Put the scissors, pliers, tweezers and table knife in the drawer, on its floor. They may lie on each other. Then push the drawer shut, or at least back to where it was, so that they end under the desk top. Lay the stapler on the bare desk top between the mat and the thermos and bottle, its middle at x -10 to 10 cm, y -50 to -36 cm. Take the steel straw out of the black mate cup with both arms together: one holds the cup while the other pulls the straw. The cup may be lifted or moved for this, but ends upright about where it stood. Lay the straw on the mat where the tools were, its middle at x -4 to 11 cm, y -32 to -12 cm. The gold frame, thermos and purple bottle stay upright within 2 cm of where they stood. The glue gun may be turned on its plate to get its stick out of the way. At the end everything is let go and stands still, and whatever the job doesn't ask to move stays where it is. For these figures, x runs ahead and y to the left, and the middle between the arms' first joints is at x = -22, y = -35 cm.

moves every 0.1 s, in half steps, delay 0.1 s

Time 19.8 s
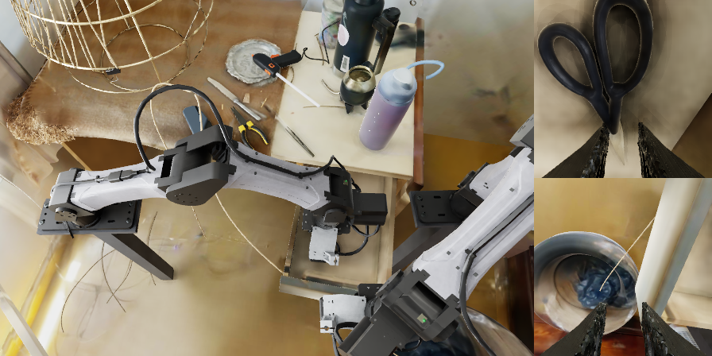C563 R545686266497600501503499600033 L532713324502598518401500512027

L496400511499492497500
L489384526499480495500
L485370540498470492500
L474370550496466491500
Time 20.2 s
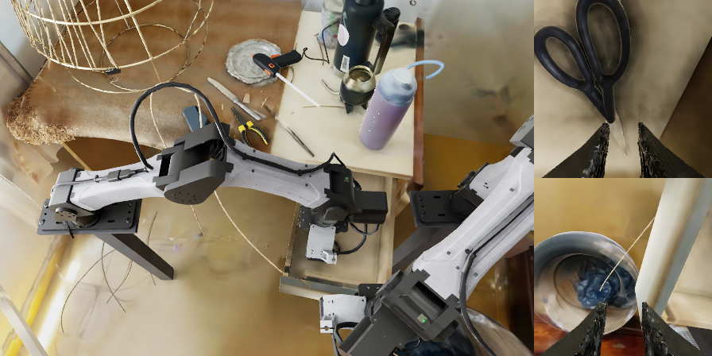C563 R545686266497600501503499600033 L530706324500598518400499510027

L457384563497464493500
L443404568495466497510
L439414566495472497510
L444416562494474494510
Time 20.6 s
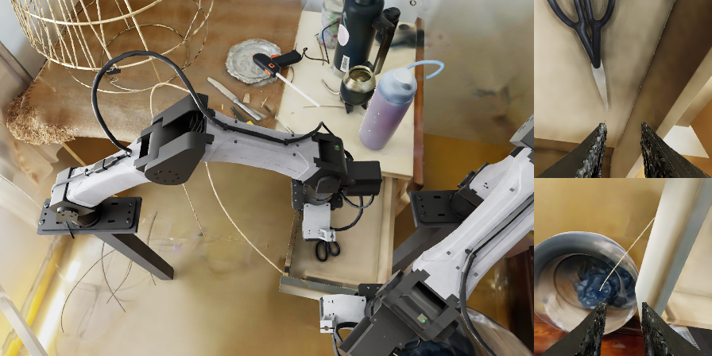C563 R545686266497600501503499600033 L525696332501599515400502497036

L430420565497476501506
L438420568498476496509
L441418563497478493506
L445416560495478492509
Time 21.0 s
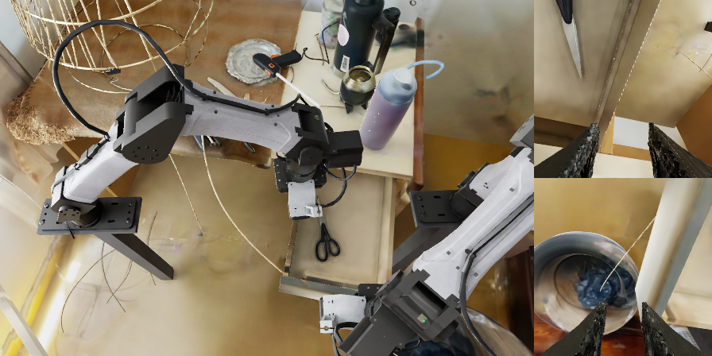C563 R545686266497600501503499600033 L513691342496599513401497487047

L449418561495478490506
L448426562494478491506
L444434562495476492500
L446440563492476493500
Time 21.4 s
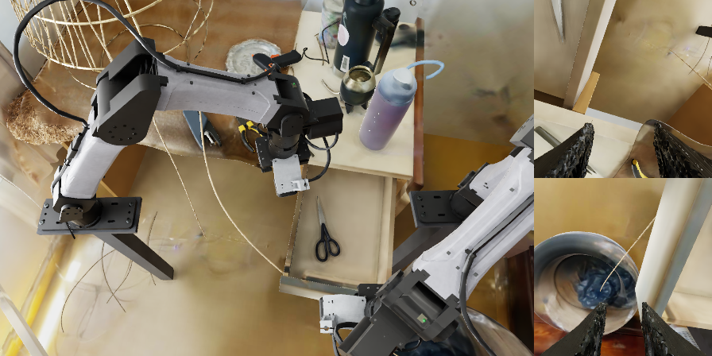C563 R545686266497600501503499600033 L505685352496599510403498476055

L443444564492474493500
L445446565492472493500
L440450564492470493500
L459452541495478492500
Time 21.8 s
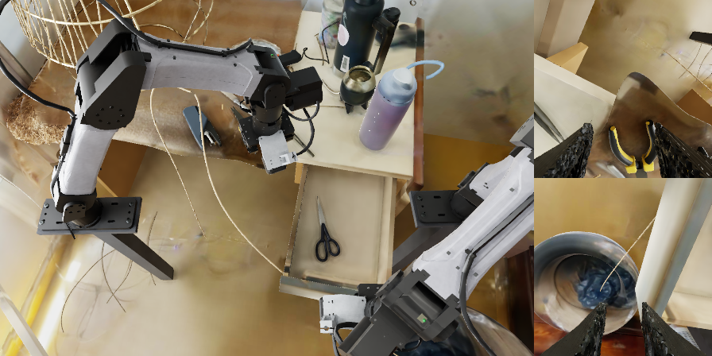C563 R545686266497600501503499600033 L497683363495600506407498463055

L462454536494480494500
L466454533495480492500
L463456534494480494500
L467454527496482495500
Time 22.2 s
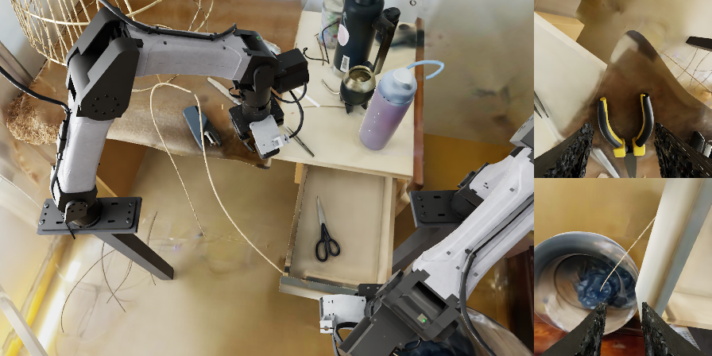C563 R545686266497600501503499600033 L493683369496600502411497455055

L469454524498484496500
L474454517498486496500
L474454517499486495500
L473454518499486495500
